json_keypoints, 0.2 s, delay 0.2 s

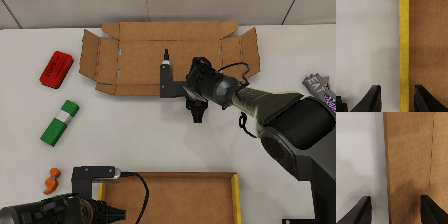R 404 -66 24, 33 0 -94, 94 0 33, 40. L 86 172 76, 14 4 -99, 0 -100 -4, 29. Camera -9 -11 857, 40 2 -92, 0 -100 -2
{"right": {"points": [364.6, -65.3, 137.2, 376.3, -65.8, 14.1, 432.6, -65.7, 33.9]}, "left": {"points": [69.3, 166.6, 194.5, 85.5, 147.4, 74.6, 85.6, 196.4, 76.8]}}

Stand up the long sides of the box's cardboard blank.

{"right": {"points": [365.1, -65.0, 134.9, 376.7, -65.5, 11.7, 433.5, -65.4, 31.8]}, "left": {"points": [71.7, 162.3, 199.3, 89.9, 139.6, 80.3, 89.6, 189.5, 81.1]}}
